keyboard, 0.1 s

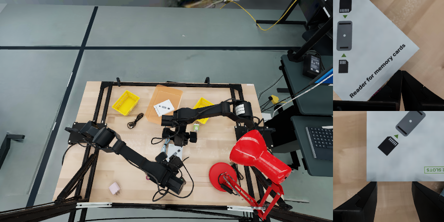R 64 880 209, -6 91 -40, -99 0 15, 32. L 40 880 76, 38 89 27, 59 -1 -81, 0. Camera 928, 0 91 42, 100 0 0

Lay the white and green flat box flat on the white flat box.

R> r3 w3 e1 x1 L> a2 r3 w3 e1
